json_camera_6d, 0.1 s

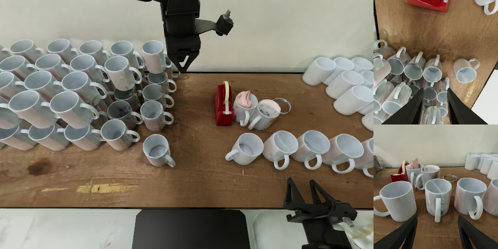R 310 159 447, 8 -76 64, 100 8 -4, 57. L -12 -153 414, -1 45 89, 15 88 -44, 32. Base. Camera 593, 0 -50 -87
{"right": {"position": [0.310, 0.159, 0.447], "rotation": [0.022, -0.644, -0.765, 0.996, 0.077, -0.036], "gripper": 0.057}, "left": {"position": [-0.012, -0.153, 0.414], "rotation": [0.988, -0.132, 0.074, 0.151, 0.885, -0.440], "gripper": 0.032}, "base": [0.000, 0.000, 0.000]}

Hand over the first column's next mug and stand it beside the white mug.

{"done": true}
